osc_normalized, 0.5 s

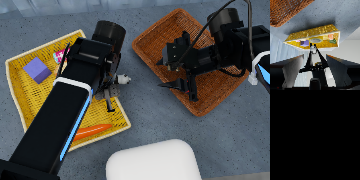R 408 -115 196, 14 78 -61, -98 18 0, 56. L 437 23 152, 20 -2 -98, -98 4 -20, 30. Camera 173 8 821, 32 -7 -95, -22 -97 0

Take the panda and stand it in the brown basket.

[0.000, 0.000, 0.000, 0.000, 0.000, 0.000, -0.31, -0.039, -0.186, 0.005, 0.009, -0.009, -0.048, 1.00]
